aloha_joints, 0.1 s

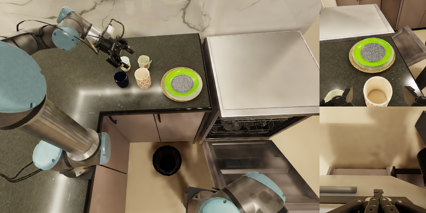R joints -53 -9 113 -147 -70 -162, 16 -617 475, 72 26 -65, -34 94 0, 1. L joints -73 -93 -117 -76 48 -67, 502 205 1045, 11 -69 -72, -99 -16 0, 87. Camera 33 -155 1662, 40 21 -89, 33 -94 -7
[-1.280, -1.624, -2.035, -1.333, 0.838, -1.161, 1.00, -0.932, -0.165, 1.969, -2.567, -1.221, -2.828, 0.01]

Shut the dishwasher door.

[-1.280, -1.624, -2.035, -1.333, 0.838, -1.161, 1.00, -0.917, -0.210, 2.027, -2.579, -1.209, -2.818, 0.00]
